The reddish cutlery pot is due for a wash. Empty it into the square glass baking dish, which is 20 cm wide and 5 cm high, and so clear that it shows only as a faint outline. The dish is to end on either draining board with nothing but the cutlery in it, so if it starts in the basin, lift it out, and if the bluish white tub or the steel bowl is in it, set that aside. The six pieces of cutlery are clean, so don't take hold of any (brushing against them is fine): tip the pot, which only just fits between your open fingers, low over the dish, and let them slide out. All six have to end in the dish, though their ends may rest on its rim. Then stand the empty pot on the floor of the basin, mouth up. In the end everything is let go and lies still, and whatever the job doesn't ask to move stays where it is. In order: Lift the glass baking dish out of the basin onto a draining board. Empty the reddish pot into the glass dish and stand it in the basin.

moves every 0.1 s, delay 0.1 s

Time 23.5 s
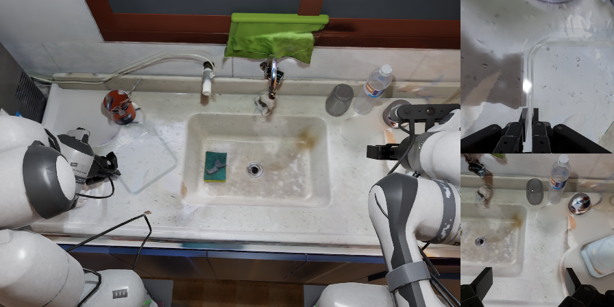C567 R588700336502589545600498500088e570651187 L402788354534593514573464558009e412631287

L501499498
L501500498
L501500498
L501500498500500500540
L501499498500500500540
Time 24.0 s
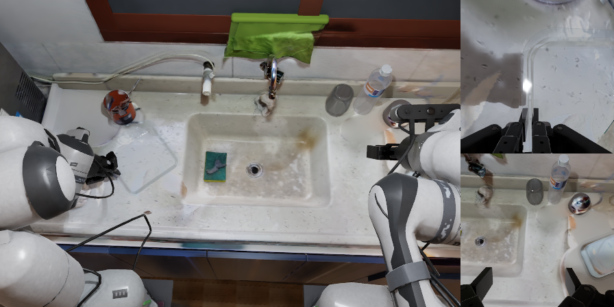C567 R588700336502589545600498500088e570651187 L402788354534593514573464558010e412631287

L500499497500500500540
L499502494498500500540
L496502491497500501540
L493500489497500501540
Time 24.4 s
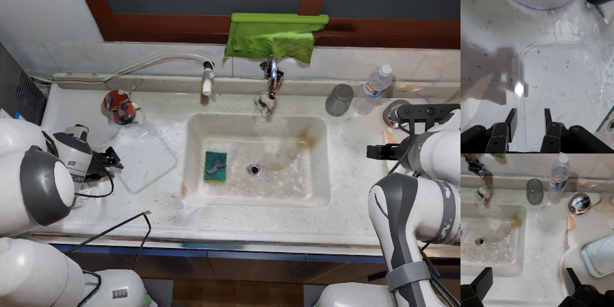C567 R588700336502589545600498500088e570651187 L403784355535592517573462557041e413630284

L489492488498501502540
L486485486499501503535
L483477485502502504526
L482471484505504504518
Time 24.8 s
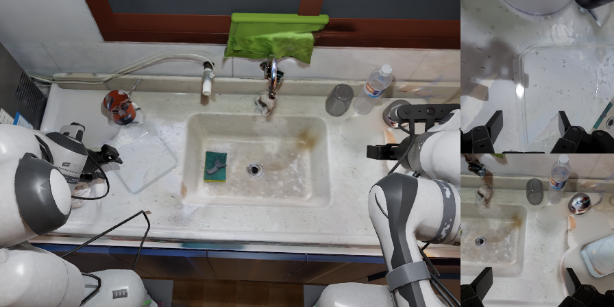C567 R588700336502589545600498500088e570651187 L401780355535592518574461555075e413628279

L479462482509506505509
L477456481512508507500
L475452480515510508500
L476449479518512509500
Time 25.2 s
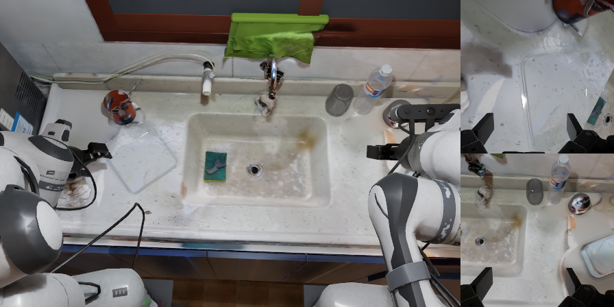C567 R588700336502589545600498500088e570651187 L395767354531591527579459546089e415624263

L477453482520513509500
L479459486520514510500
L483471494520515510500
L485482503519515510500
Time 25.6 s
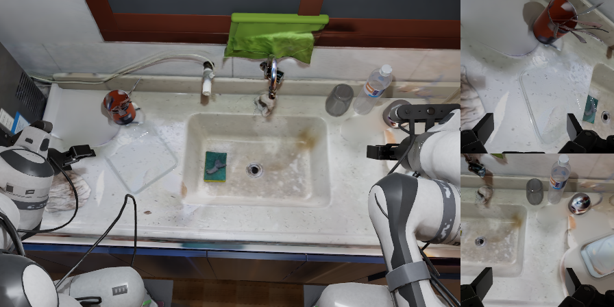C567 R588700336502589545600498500088e570651187 L389750351528585544587458526089e418624242

L488497515519515509500
L490509524518515510500
L490524533516515511500
L488534539514514512500
